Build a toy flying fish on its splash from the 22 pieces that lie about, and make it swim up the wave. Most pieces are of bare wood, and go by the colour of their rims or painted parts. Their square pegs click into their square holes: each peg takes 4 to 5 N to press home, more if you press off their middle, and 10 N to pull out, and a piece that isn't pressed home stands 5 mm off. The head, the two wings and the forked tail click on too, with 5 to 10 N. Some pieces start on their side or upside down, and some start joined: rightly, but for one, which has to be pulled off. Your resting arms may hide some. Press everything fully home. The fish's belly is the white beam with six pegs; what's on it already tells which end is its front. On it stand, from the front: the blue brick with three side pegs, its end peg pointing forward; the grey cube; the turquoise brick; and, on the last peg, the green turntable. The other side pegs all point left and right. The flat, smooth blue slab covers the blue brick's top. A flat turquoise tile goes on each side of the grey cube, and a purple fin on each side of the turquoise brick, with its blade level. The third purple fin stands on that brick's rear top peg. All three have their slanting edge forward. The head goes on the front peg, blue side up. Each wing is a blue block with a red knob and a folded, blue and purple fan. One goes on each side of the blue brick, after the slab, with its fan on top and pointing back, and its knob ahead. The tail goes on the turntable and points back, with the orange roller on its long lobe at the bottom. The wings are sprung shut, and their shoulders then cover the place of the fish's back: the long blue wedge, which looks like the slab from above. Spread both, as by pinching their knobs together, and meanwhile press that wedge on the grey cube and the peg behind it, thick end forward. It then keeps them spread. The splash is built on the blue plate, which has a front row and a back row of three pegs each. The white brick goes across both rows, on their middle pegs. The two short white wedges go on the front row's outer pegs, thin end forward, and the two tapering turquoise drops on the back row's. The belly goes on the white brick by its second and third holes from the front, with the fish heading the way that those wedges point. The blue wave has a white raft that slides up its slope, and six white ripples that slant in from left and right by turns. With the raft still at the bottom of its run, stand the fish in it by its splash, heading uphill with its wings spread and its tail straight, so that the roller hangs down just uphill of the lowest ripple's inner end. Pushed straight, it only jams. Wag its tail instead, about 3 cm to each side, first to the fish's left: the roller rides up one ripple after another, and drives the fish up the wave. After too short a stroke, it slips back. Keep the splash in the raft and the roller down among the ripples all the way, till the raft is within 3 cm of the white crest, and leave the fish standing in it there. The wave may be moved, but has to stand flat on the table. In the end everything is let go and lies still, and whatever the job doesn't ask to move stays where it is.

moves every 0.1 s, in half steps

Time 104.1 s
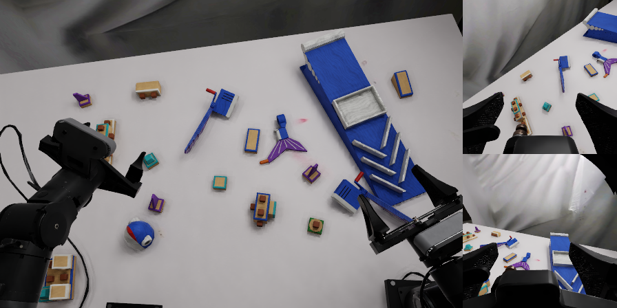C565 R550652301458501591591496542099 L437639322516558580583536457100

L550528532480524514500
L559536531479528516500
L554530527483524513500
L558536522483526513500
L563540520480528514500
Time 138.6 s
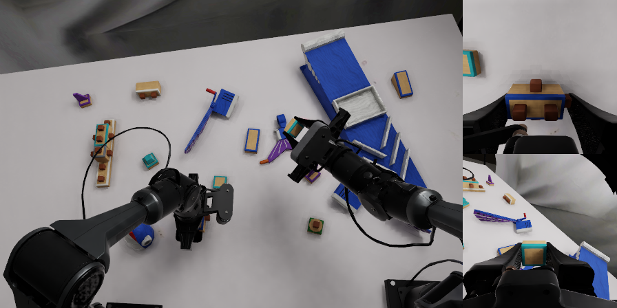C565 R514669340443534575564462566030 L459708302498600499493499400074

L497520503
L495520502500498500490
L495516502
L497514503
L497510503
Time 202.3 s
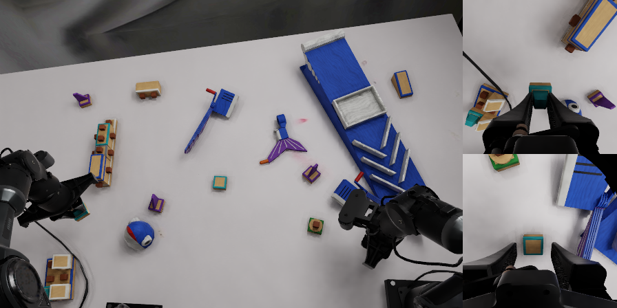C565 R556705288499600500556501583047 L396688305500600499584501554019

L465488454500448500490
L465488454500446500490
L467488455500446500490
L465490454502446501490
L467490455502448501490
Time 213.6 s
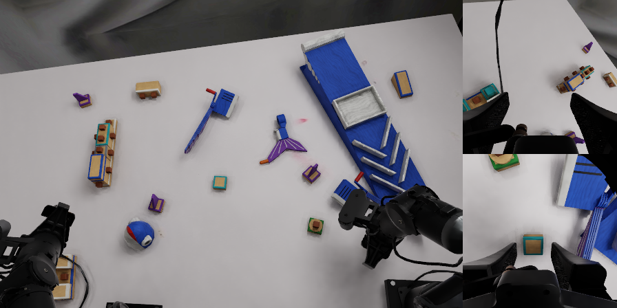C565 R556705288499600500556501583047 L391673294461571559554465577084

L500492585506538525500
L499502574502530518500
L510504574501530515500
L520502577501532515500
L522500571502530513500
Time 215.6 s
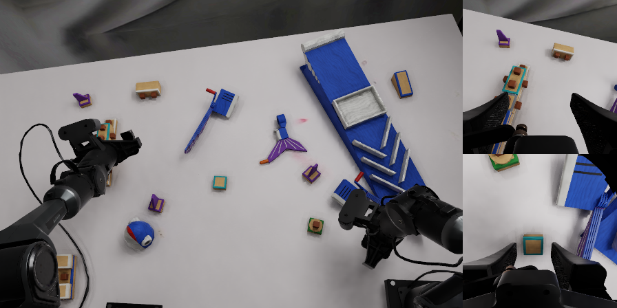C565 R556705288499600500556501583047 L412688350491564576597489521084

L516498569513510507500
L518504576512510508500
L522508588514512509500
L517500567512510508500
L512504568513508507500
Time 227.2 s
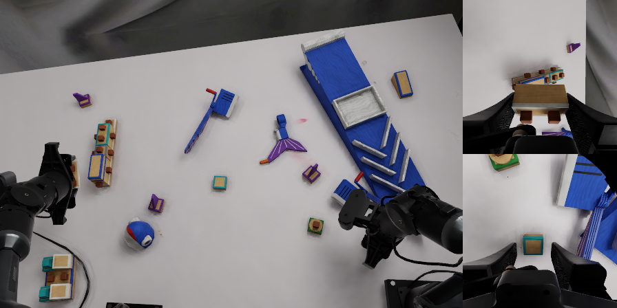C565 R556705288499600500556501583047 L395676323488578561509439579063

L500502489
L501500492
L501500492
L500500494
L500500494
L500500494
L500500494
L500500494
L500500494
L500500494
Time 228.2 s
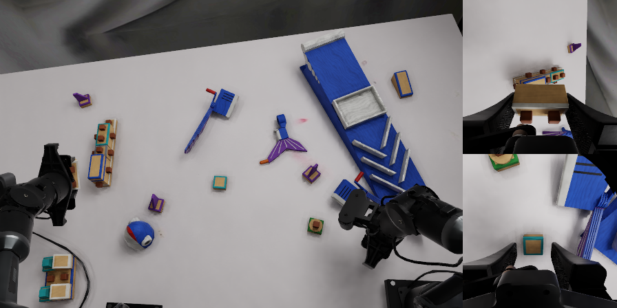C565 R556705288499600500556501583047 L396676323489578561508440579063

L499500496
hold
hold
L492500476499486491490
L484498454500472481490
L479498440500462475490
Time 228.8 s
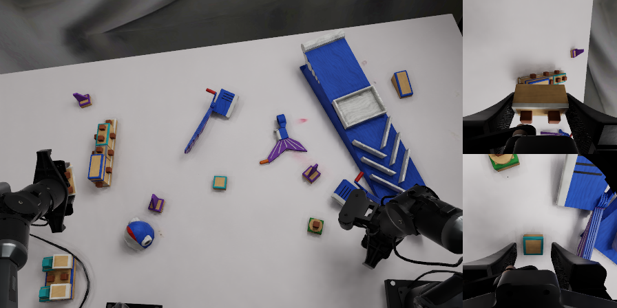C565 R556705288499600500556501583047 L394676318487579560498439580063

L480500438501460473490
L481502438504460472490
L483504441504460472490
L486506442504460472490
L488506445504458472490
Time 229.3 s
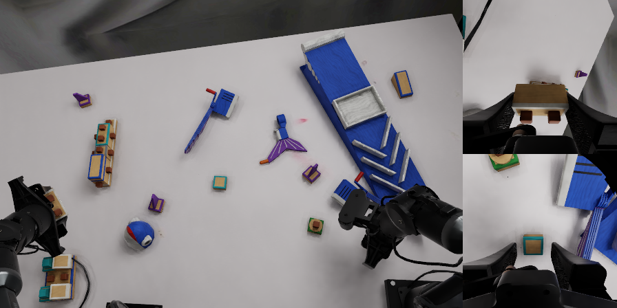C565 R556705288499600500556501583047 L389676305484581557464442573063

L489508445504458472490
L491510448504458472490
L492512451502458471490
L494514451502458469490
L493516453504458470490
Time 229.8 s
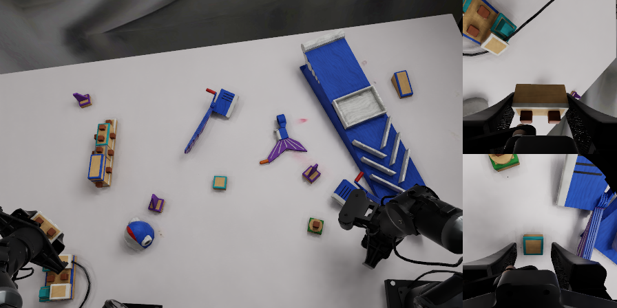C565 R556705288499600500556501583047 L386678294483583553433451556063

L494518456504460470490
L494520458504460470490
L493520459504460470490
L494522462504460470490
L494524464503462467490
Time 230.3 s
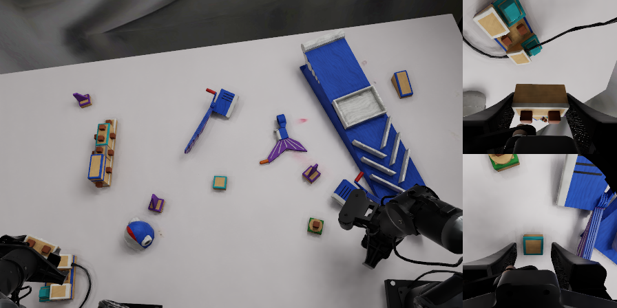C565 R556705288499600500556501583047 L383681284483585550413464532063

L496528465504462465490
L496532465504462463490
L495534466505462461490
L495534471505464461490
L500524481506476472490
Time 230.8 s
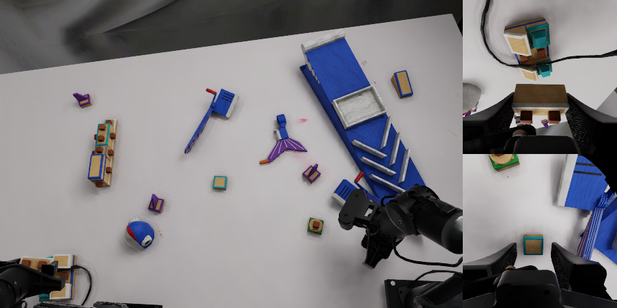C565 R556705288499600500556501583047 L381686277488587548402482508063

L501522485504480476490
L500522487506482477490
L502524488506480477490
L501520490505482479490
L504514495503490484490
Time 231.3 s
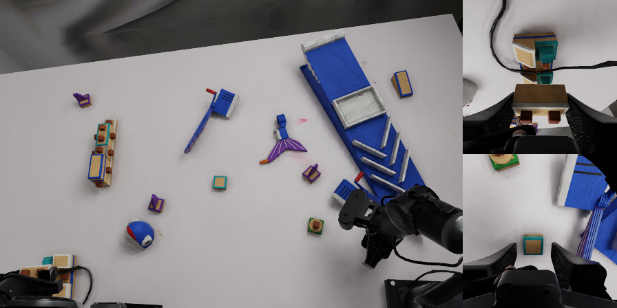C565 R556705288499600500556501583047 L380690273492587548400494494063

L506516500502494488490
L506518502503496491490
L506522502503496491490
L504522501502498494490
L501516503
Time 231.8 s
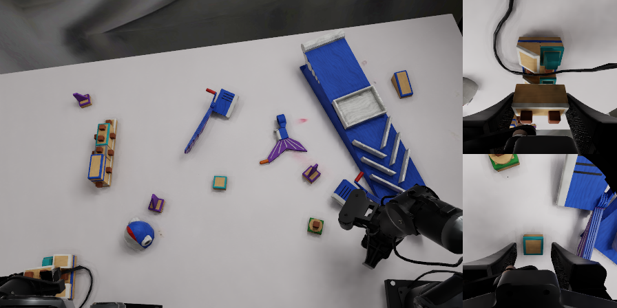C565 R556705288499600500556501583047 L380693273494587549400499491063

L501512503
L501508503
L501508503
L504508501
L504508501
L504508501
L501506503
L501506503
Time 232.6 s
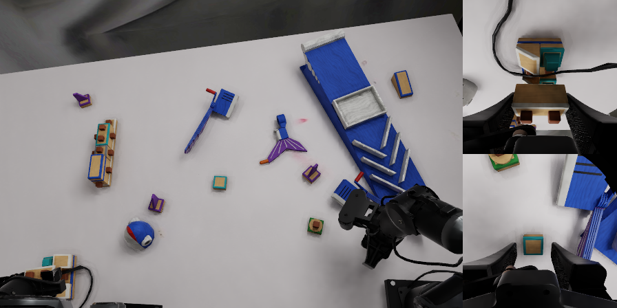C565 R556705288499600500556501583047 L380693273494587549400499491063

L501506503
L501504503
L502504501
L502504501
L502504501
L502504501
L502504501
L501504503
L501504503
L502504501
L501510503
L501516503501500496490
L503520503
L503520503
L501514503
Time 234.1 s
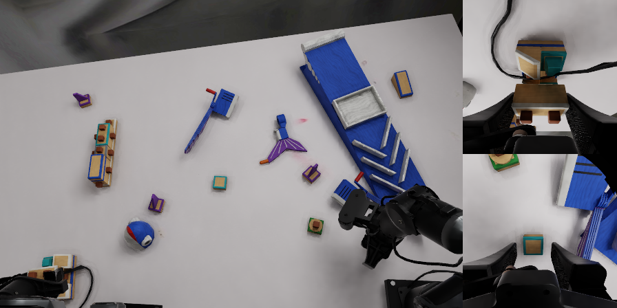C565 R556705288499600500556501583047 L380696273495587549400500491063

L501508503
L501506503
L502504501
L502504501
L502504501
L504504501
L504504501
L503504503
L503504503
L502504501
L502504501
L502504501
L504506501501500496490
L504508501
L503514503
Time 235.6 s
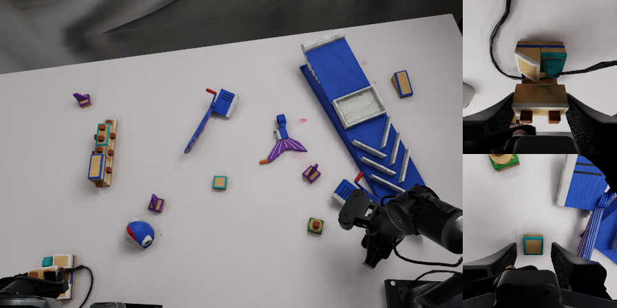C565 R556705288499600500556501583047 L380696273495587550400500491063

L501518503
L502518501
L502516501
L502518501
L502520501
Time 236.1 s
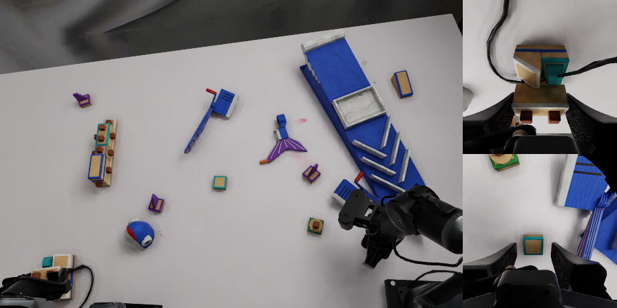C565 R556705288499600500556501583047 L380699273496587550400500491063

L502522501
L502516501
L502510501
L502506501
L504506501
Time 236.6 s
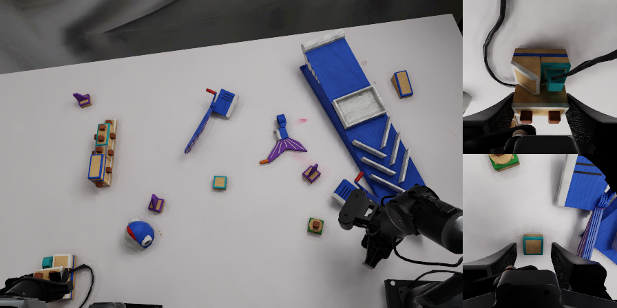C565 R556705288499600500556501583047 L380701273496587550400500491063

L504504501
hold
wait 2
L500504500
L498506499
L498508499
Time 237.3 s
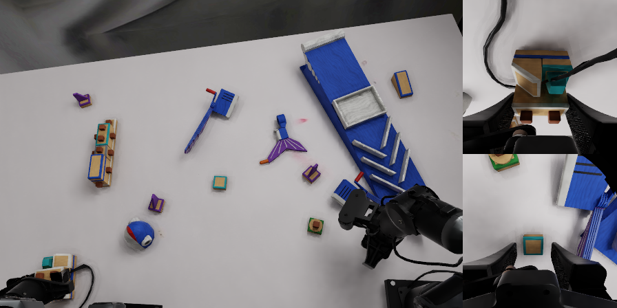C565 R556705288499600500556501583047 L380702273496587550400501491063

L500508500
L500508500
L500510500
L500506500
hold
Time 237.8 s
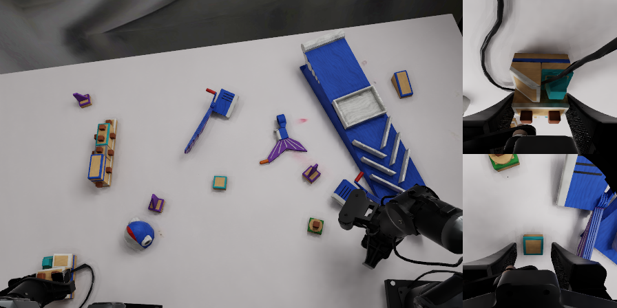C565 R556705288499600500556501583047 L380704273496586550400501491063

hold
hold
L501506498
L501510496497500501490
L501512496
L504516495
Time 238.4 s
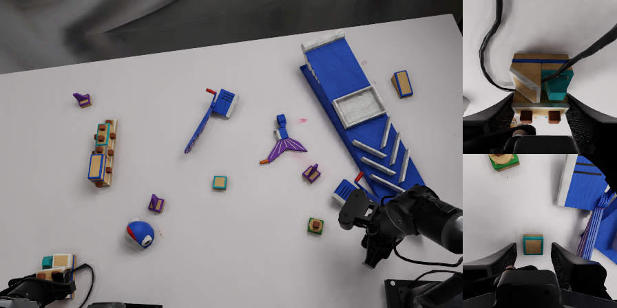C565 R556705288499600500556501583047 L380704274496586551400500491063

L505518493
L505520493
L505522491494500498490
L505522491492500497490
L505518491492500497490
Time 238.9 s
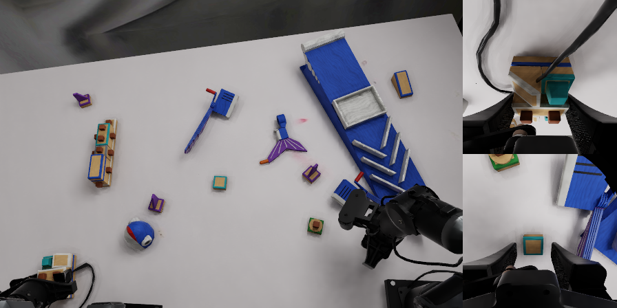C565 R556705288499600500556501583047 L380705274495586551400500490063

L505518491494500500490
L505516491494500500490
L505516491494502500490
L505518491494502500490
L505518491492502499490
L505516491494502500490
L505516491494500500490
L505516491494502500490
L505516491492502499490
L505516491492502499490
L505516491494500500490
L505518491494500500490
L505512493494502500490
L502506494496502501490
L501502498
L500498500498500499490
L501500498498500499515
L501500498498502499515
L499500497497502501512
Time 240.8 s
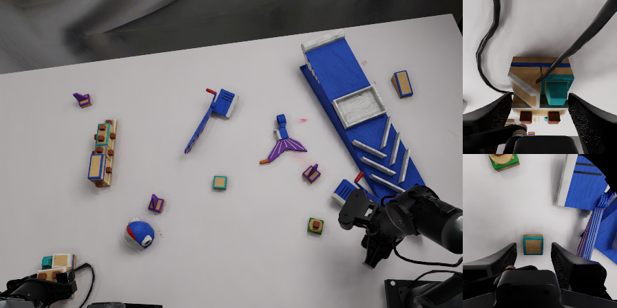C565 R556705288499600500556501583047 L380705273495586551401500490076

hold
hold
hold
hold
R509484499502508501500 L501484492
R520470498504518501500 L502470484
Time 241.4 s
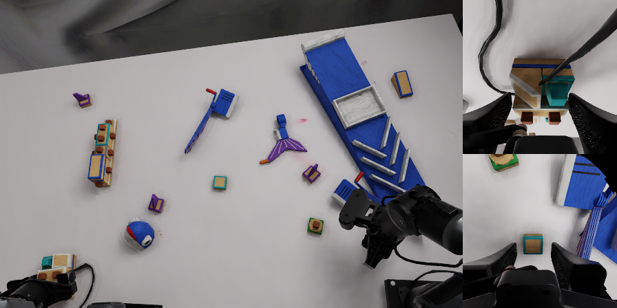C565 R557704288499600501558500582047 L380704273495587550400500491077

R534452501506530502500 L501458479
R545440505506538502500 L502454477
R548440513508544503500 L502452477
R550444515508544503500 L502452477
R548448521508546503500 L506462489499508502500
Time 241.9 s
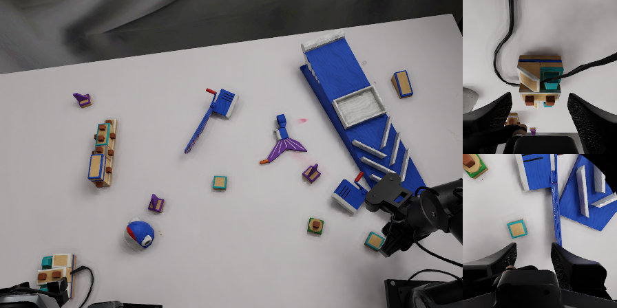C565 R566693290498600507578497563047 L381696268495587550400500491077

R548450525508546503500 L510470501501518504500
R547454529508546503500 L517474512499530508500
R547456529508546503500 L521472520498542512500
R546458533508546503500 L526470524498548516476
R547460536509546503500 L525470526498550516476
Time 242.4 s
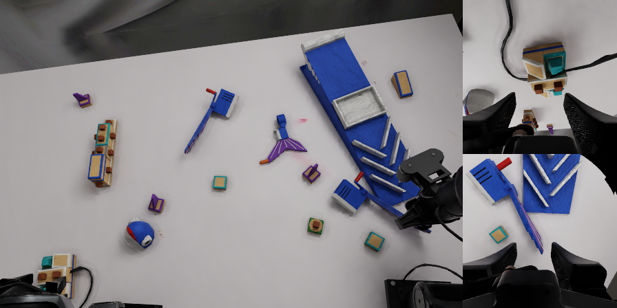C565 R576683297501599514594495534047 L384692270501587549401494513060

R546470544507546505500 L527472526498550516488
R545476548507544505500 L527474526498550516500
R535488544505538504500 L527476524500552517500
R528494542505530504500 L529476525501552515500
R517496529506518502500 L529478525501552515500
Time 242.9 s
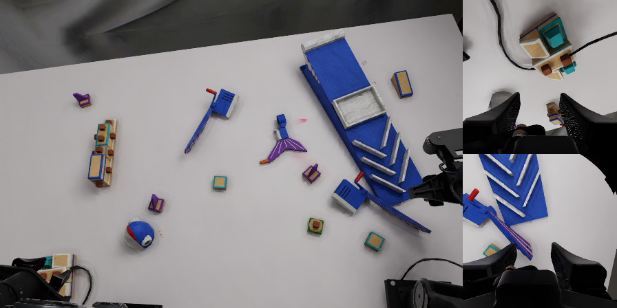C565 R583680304502599515599496510047 L389689275508588547410486542054

R510496520504510501500 L531478528501550515500
R504498512 L531480528502550518500
R503498510 L531480526503550516500
R502500507 L531482526503552516500
R502498507 L533482526503552516500
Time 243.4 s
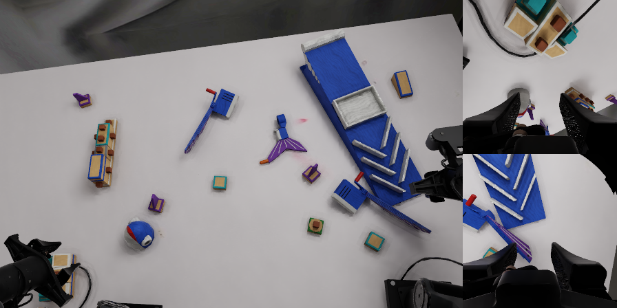C565 R584680305502599516600496506047 L396686281516589542434478572054

R501498509 L533484526503552516500
R501498509 L535484527505550517500
R502498507 L535484527505550517500
R502500507 L535486527505550517500
R502500507 L535486527505550515500
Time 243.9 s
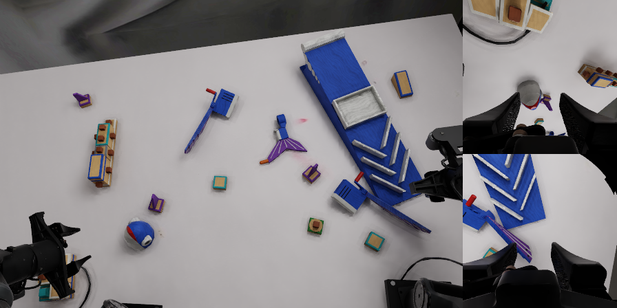C565 R584680305502599516600496506047 L403684286522590538461472588054

R502500507 L537488528507550515500
R502500507 L537488528507550515500
R502500507 L536490530507550515500
R502498507 L536490530509550516500
R500498506 L536490530509550516500
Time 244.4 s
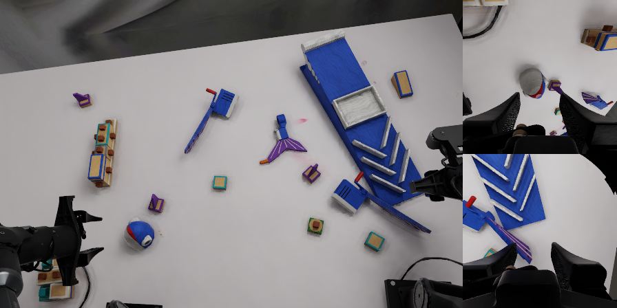C565 R584680306502599516600497506047 L412683291527591532496468595054

R501498504 L534492529509546516500
L529494525508540513500
L524496521507534511500
L514498515504522506500
L510498514504518506500
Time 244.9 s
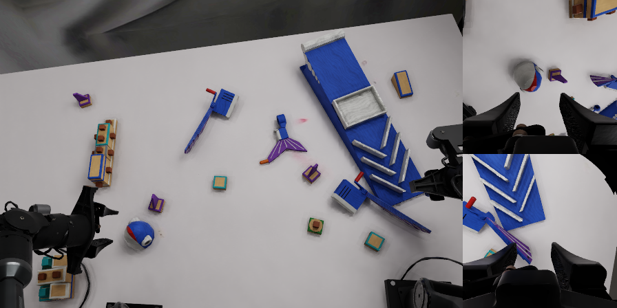C565 R584680306502599516600497505047 L419683295529592528524465591054

L510498514504516506500
L512496515504518506500
L512496515504518506500
L512496515504518506500
L511496512504518506500
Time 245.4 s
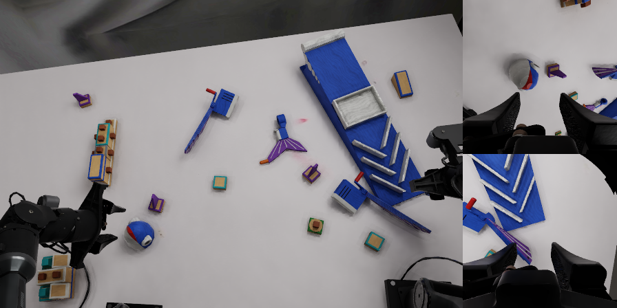C565 R584680306502599517600497505047 L422683296530592526534465587054

L505496510505512504500
L501498509503506503500
L497498508
L497498508
L498496506
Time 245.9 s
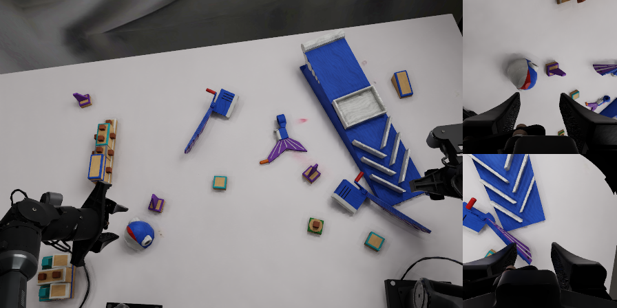C565 R584680306502599517600497505047 L423683297530592525538464586054

L498496506
L498496506
L498496506
L498496506
L498496506
L499498504
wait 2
L516500510503516503500
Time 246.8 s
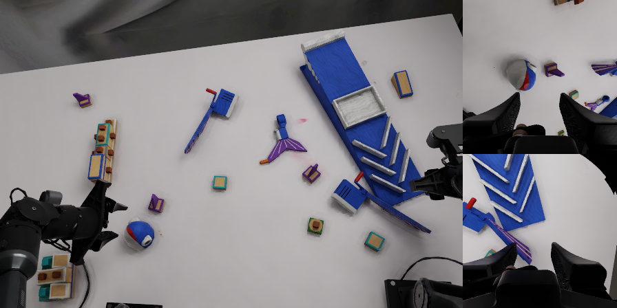C565 R584680306502599517600497505047 L423683298529592526539464585054

L533500516506532506500
L543500522507544509500
L547502523509548510500
L550502522509548510500
L550502522509548510500
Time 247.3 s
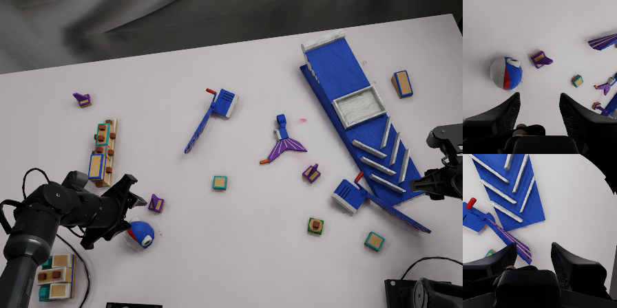C565 R584680306502599517600497505047 L432683302531593521564463567054

L550502520509548510500
L552502520509548510500
L553502519509548510500
L553502519509548510500
L555502517509548510500
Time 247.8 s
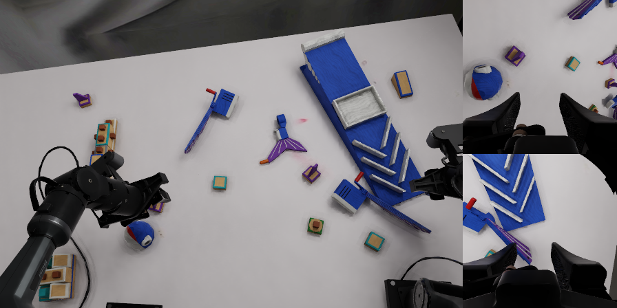C565 R584680306502599517600497505047 L444683305532594516585465539054

L556502515510548508500
L556502515510548508500
L557504514510548508500
L559504512510548508500
L559504512511548506500
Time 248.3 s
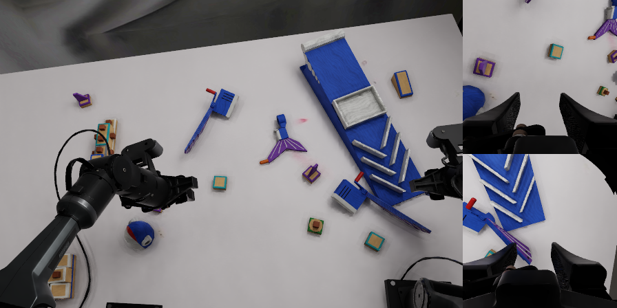C565 R584680306502599517600497505047 L456684308531594510595468505054

L560504510511548506500
L561504509511550506500
L561504507511550506500
L559504506511548506500
L560506504511548504500
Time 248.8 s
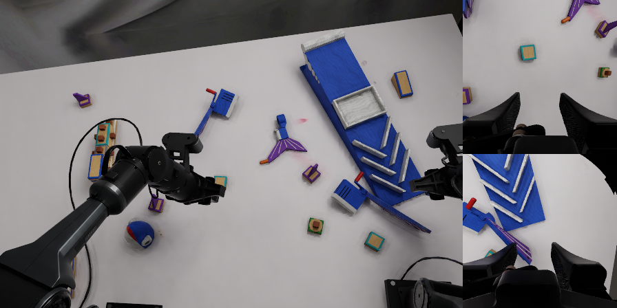C565 R584680306502599517600497505047 L468685310531595506592472474054

L561506502511548504500
L563508501511550504500
L563508501511550504500
L562508498511550504500
L563508497511548504500
